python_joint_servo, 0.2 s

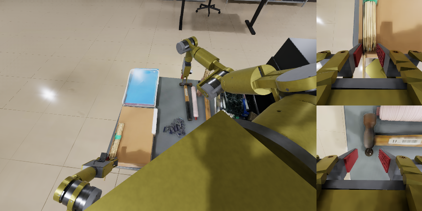R joints -51 72 -100 50 16 -81 -57, 576 -649 61, 12 -8 -99, -79 59 -15, 50. L joints -79 -101 155 -109 24 88 -16, 349 53 68, 35 -29 -89, -65 -76 -1, 33. Torso joints 295. Base. Head -35 54. Camera 51 -38 823, 47 -34 -81, -58 -81 0
right.servo_j([-0.891, 1.255, -1.752, 0.876, 0.283, -1.412, -0.991])
right.gripper.move(0.050)
left.servo_j([-1.383, -1.765, 2.709, -1.895, 0.423, 1.529, -0.285])
left.gripper.move(0.033)
torso.move(0.295)
base.move(0.000, 0.000, 0.000)
head.move(-0.619, 0.950)

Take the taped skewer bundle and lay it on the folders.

right.gripper.move(0.051)
left.gripper.move(0.050)
head.move(-0.618, 0.949)
